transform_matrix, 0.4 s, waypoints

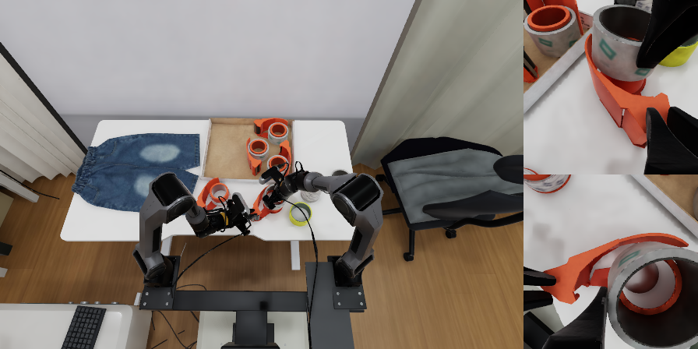R 267 -85 96, 18 24 -95, 65 -76 -7, 93. L 200 6 87, 40 -72 -57, -87 -49 0, 12. Camera -163 -19 1061, 48 -1 -88, 0 -100 1
right matrix: 0.737 0.651 0.182 0.267 0.609 -0.757 0.239 -0.085 0.293 -0.065 -0.954 0.096; gripper: 0.093
left matrix: 0.281 -0.873 0.398 0.200 -0.498 -0.488 -0.717 0.006 0.820 0.003 -0.572 0.087; gripper: 0.012

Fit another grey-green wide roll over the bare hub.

right matrix: 0.751 0.648 0.127 0.266 0.634 -0.761 0.138 -0.084 0.186 -0.023 -0.982 0.092; gripper: 0.070
left matrix: 0.292 -0.871 0.395 0.199 -0.511 -0.492 -0.705 0.007 0.808 0.004 -0.589 0.085
